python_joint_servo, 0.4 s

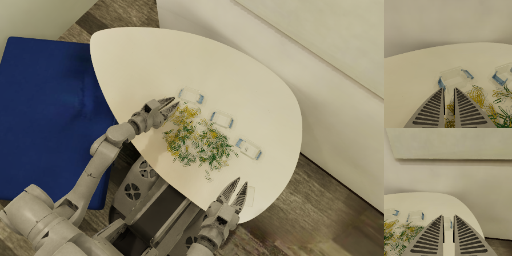R joints -142 -85 31 -162 84 -6 -63, 450 -173 251, 91 11 -41, 12 -99 1, 20. L joints 98 -2 -5 -131 12 57 -18, 580 243 62, 85 -7 -52, -8 -100 -1, 20. Camera 231 -139 1383, 22 18 -96, 64 -77 0
right.servo_j([-2.481, -1.482, 0.535, -2.831, 1.473, -0.103, -1.107])
right.gripper.move(0.020)
left.servo_j([1.717, -0.038, -0.083, -2.280, 0.201, 0.989, -0.307])
left.gripper.move(0.020)

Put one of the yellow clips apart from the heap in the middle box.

left.servo_j([1.780, -0.196, -0.141, -2.205, 0.215, 0.795, -0.138])
